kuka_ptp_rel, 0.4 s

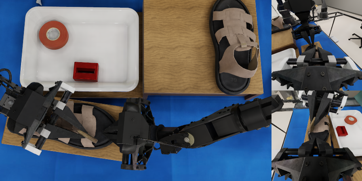R joints 18 20 22 -102 18 117, -115 62 94, 5 81 -58, 100 -6 0, 0. L joints -12 -11 64 24 -33 -15, -119 116 136, -39 -83 -39, -90 43 -1, 3. Camera -162 12 777, 21 -2 -98, 1 -100 2

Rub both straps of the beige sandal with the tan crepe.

R: PTP_REL {A1 0.09, A2 0.00, A3 0.15, A4 -0.36, A5 0.09, A6 0.44}
L: PTP_REL {A1 -0.08, A2 0.06, A3 0.15, A4 -0.72, A5 -0.36, A6 0.37}
L: GRIP(0.0)
